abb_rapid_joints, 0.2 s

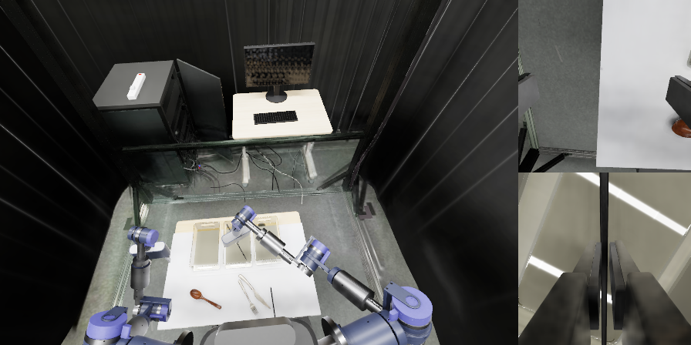R joints 156 -108 -118 -38 17 91 21, 512 97 80, 18 9 -98, 45 -89 0, 5. L joints 59 82 -93 -108 -11 140 -19, 412 486 148, -2 1 -100, 3 -100 -1, 90. Camera -58 -16 1354, 64 -3 -77, -8 -100 -3
T_ROB_R: MoveAbsJ [156.2,-107.6,-118.0,-37.7,16.6,90.7,20.6], vmax, fine, tool0;
T_ROB_R: g_MoveTo 5.1;
T_ROB_L: MoveAbsJ [58.5,81.8,-93.0,-107.5,-11.1,139.8,-18.9], vmax, fine, tool0;
T_ROB_L: g_MoveTo 89.7;

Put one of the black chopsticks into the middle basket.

T_ROB_R: MoveAbsJ [155.3,-108.1,-118.8,-33.2,16.5,85.9,20.1], vmax, fine, tool0;
T_ROB_R: g_MoveTo 0.0;
T_ROB_L: g_MoveTo 89.6;
